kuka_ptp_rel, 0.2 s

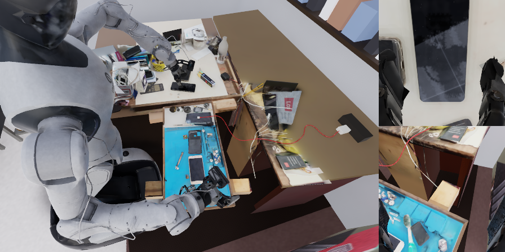R joints -99 -74 114 -112 -63 -30 30, 456 -347 196, 92 26 -29, 27 -96 0, 120. L joints 5 -30 28 -78 3 -5 -24, 475 393 55, 39 -16 -90, -42 -91 -2, 87. Camera 244 -528 927, 16 54 -83, 96 -28 0

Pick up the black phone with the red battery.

L: PTP_REL {A1 -0.44, A2 -0.30, A3 0.63, A4 -0.05, A5 -0.27, A6 0.23, A7 0.01}
